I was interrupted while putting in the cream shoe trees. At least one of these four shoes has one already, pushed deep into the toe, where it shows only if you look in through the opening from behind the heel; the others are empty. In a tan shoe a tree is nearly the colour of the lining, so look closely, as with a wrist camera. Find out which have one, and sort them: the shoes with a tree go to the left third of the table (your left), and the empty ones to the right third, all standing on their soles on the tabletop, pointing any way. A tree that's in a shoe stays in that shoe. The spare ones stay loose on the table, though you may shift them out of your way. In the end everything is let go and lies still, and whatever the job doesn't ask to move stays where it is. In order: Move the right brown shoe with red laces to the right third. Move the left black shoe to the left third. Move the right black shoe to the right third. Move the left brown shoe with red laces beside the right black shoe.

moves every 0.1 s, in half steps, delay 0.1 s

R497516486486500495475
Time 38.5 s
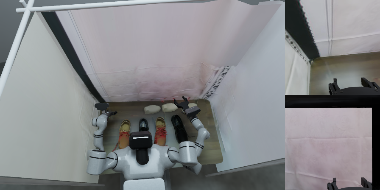C562 R566795403464526590593504536066e571785283 L432826389503583556600500494066e426784297

R494532474471500490475
R496536470467500482484
R498536472465500482500e562478506
R496530474467498482500e569474522
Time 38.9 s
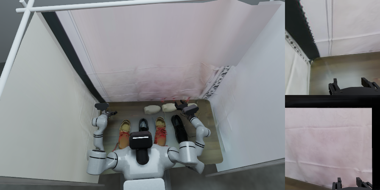C562 R565801398467546582594507533041e576784285 L432826389503583556600500494066e426784297

R503530476467498480500
R499526478467498484500
R497524478467496484500
R499524480467496484500
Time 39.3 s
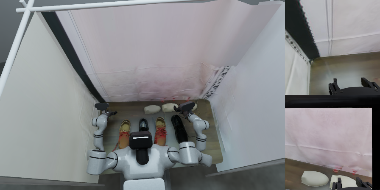C562 R564808393473569567595506532041e587779293 L432826389503583556600500494066e426784297

R497522480467498484500
R497522480467498484500
R497522480467498484500
R499522480467500484500
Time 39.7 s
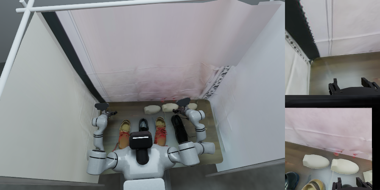C562 R563814388480586547595505531041e592774309 L432826389503583556600500494066e426784297

R497522480467498486500
R497522480467498486500
R497522480467500486500
R495522480467500486500
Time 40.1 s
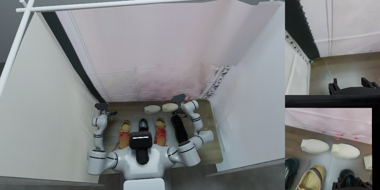C562 R563820382490597524595503530041e590768324 L432826389503583556600500494066e426784297

R495522478467500486500
R495522478469498488500e483462551
R495520480473498490500e487464543
R499512488480500493500
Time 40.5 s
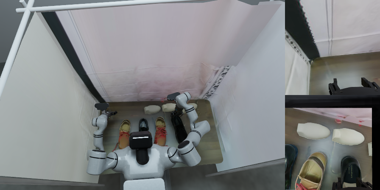C562 R562825377499600500596501529041e585762335 L432826389503583556600500494066e426784297

R497512490486500495500
R497512490488500495500
R495510490488500495500
R496510492490500497500
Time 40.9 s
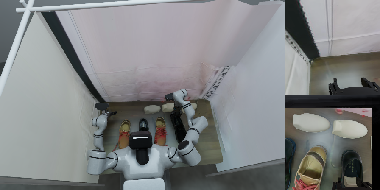C562 R562828374503599488596501529041e581758340 L432826389503583556600500494066e426784297

R497510490490500497500e495482514
R499510490490500495500e493480516
R500504498494500496500
hold
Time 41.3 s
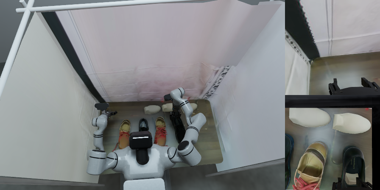C562 R561830372506598481596500528041e579756342 L432826389503583556600500494066e426784297

hold
hold
hold
R470496494502502502500 L492500506500500500476
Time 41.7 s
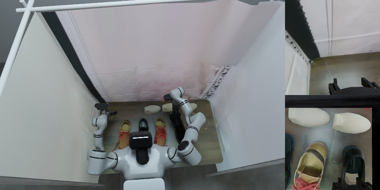C562 R561830372506598480596500528041e578755343 L432826389503583556600500494066e425784297

R439490490504504502500 L483500513500500500476
R439492490502502504500 L481498513500500500485e458484507
R439492490502504504500 L483498513e452482505
R433492488504506502500 L475498514
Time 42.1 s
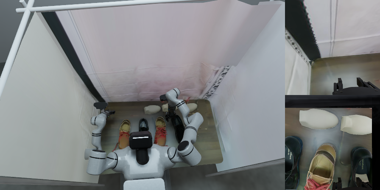C562 R551829371504598482597500525041e575757343 L429827391504583555600499494042e421782298

R427492488504504504500e477498509 L475498516
R453494491e491490509 L485498513
R454494495504504502500 L483498513e474486506
R441494494506508502500 L481498515e472484508
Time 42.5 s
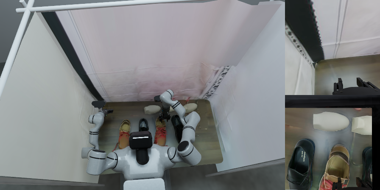C562 R540828368502599484597502522041e571757344 L426827393503583555600500494042e418780300

R427496486504504504500 L473498518
R453498491 L483498513
R451498491502504502500e482492507 L483498513
R439498490504508502500e476492507 L479498515
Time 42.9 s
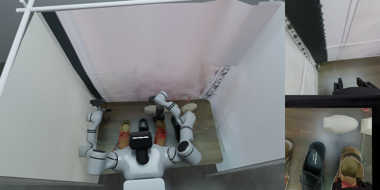C562 R528827367500599487598503518041e565759345 L422827396503583555600500494042e414778301

R427496490506506504500 L475496518
R451498493 L483496513
R451500491504502502500 L492498506
R439502490504508502500
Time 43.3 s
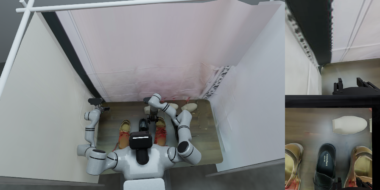C562 R515826365498599490599503511041e558758346 L418826399503583555600500494042e412776303

R425502487504506504500
R453502493e478492505
R453502491504504502500e478490505
R441502494506508502500
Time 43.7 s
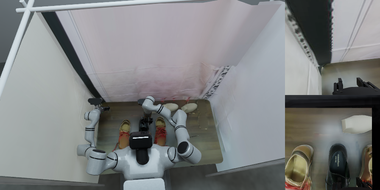C562 R503827362496600493600505507041e551758346 L418826399503583555600500494042e412776303

R425504489506506504500
R451504491
R453506491502504502500
R441508492504508502500
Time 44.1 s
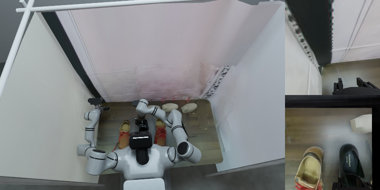C562 R492828361494600496600506502041e544757346 L418826399503583555600500494042e412776303

R429506486504504504500e458480499
R451506489e472478504
R462504494502502502500
R464504496502506500500
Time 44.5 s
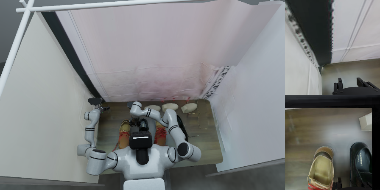C562 R480829359492600498600508499041e536754345 L418826399503583555600500494042e412776303

R463504492
R470504496502502502500e482482503
R478504497e490480507
R484500501
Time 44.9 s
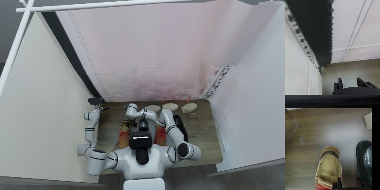C562 R474830357492600499600508496041e531752344 L418826399503583555600500494042e412776303

R486500501
R488500497502502500500
R488500497
R488502499e496482506
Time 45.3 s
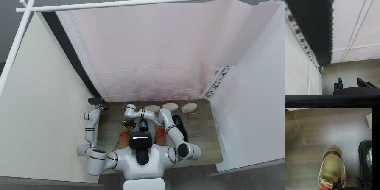C562 R471831357492600501600508495041e529750344 L418826399503583555600500494042e412776303

R490502499e496480508
R490498503
R496498504
hold
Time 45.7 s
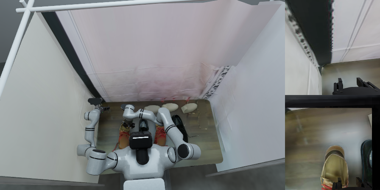C562 R469831357492600501600508495041e528747345 L418826399503583555600500494042e412776303

hold
hold
R498530500500502502500
R494552500
R498550496
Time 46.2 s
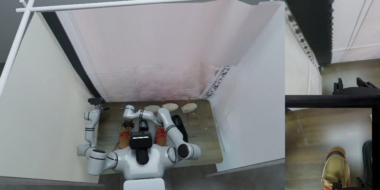C562 R469834357491600501599509495041e527748344 L418826399503583555600500494042e412776303

R496540496
R498536498e492500496
R500532498e492496498
R496520502
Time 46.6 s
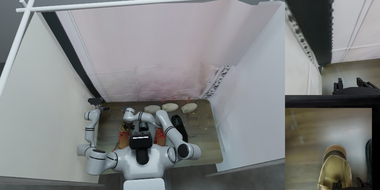C562 R468843357491600501599509495041e526751342 L418826399503583555600500494042e412776303

R498518502
R498516498
R498516498
R498516500
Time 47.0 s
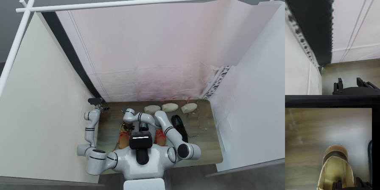C562 R468847357491600501599509494041e525751341 L418826399503583555600500494042e412776303

R500516500e492492498
R500512498e494490502
hold
hold
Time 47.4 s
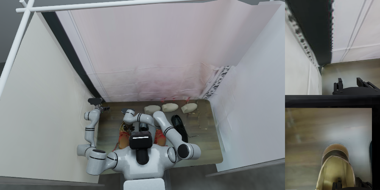C562 R468849356491600501599509495041e524751341 L418826399503583555600500494042e412776303

hold
hold
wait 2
R500500502500502500460
R500500500500502500460
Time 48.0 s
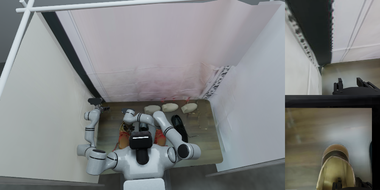C562 R468849357491600501599509494034e524751341 L418826399503583555600500494042e412776303

R498500500500500500473
R498500498500500500492
R498500498500500500491
R498500498500500500491
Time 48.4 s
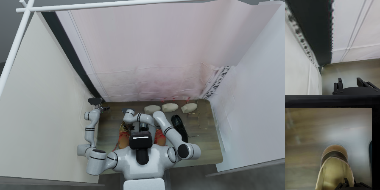C562 R468849357491600501599509494010e523750341 L418826399503583555600500494042e412776303

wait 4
R500480500
R500460500
R500444506
R500438508
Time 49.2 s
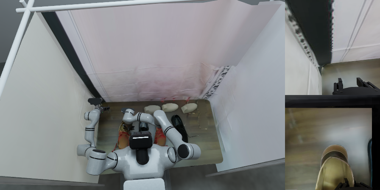C562 R467844356491600501599509494010e524748342 L418826399503583555600500494042e412776303

R500462508
R500488506
hold
hold
